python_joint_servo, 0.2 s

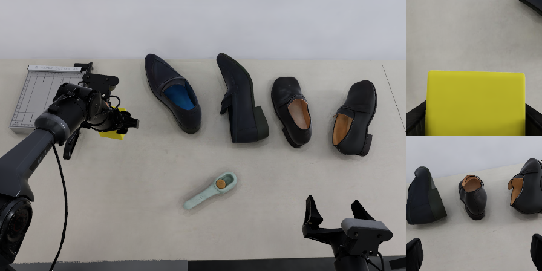R joints -3 1 -2 3 23 5, 174 -314 178, 95 -5 -30, -9 -99 -12, 100. L joints -14 104 -76 3 45 -5, 410 193 137, 35 -5 -94, -19 -98 -2, 61. Camera -11 3 859, 47 -5 -88, -4 -100 4
right.servo_j([-0.050, 0.022, -0.029, 0.052, 0.396, 0.085])
right.gripper.move(0.100)
left.servo_j([-0.240, 1.810, -1.322, 0.049, 0.791, -0.092])
left.gripper.move(0.061)

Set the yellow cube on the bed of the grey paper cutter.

left.servo_j([-0.161, 1.838, -1.381, 0.024, 0.829, -0.015])
left.gripper.move(0.054)
